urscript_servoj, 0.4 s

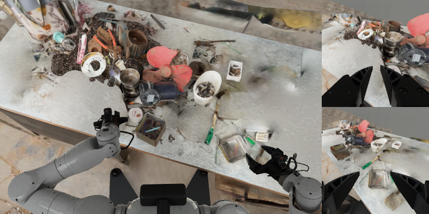R joints 11 56 -7 -129 56 31 49, 256 -403 233, 74 34 -58, 41 -91 -2, 80. L joints 39 -22 -30 -133 -114 15 78, 463 235 193, 76 13 -64, 18 -98 1, 29. Camera 4 10 1219, 43 -1 -90, 0 -100 1
servoj([0.1845, 0.9767, -0.1167, -2.2465, 0.9751, 0.5430, 0.8580]) # right
rq_move(0) # right
servoj([0.6730, -0.3898, -0.5161, -2.3231, -1.9843, 0.2602, 1.3530]) # left
rq_move(161) # left

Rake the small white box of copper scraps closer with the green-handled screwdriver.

servoj([0.1959, 0.9754, -0.1361, -2.2461, 0.9792, 0.5413, 0.8325]) # right
servoj([0.6711, -0.3906, -0.5066, -2.3231, -1.9783, 0.2553, 1.3545]) # left
rq_move(159) # left
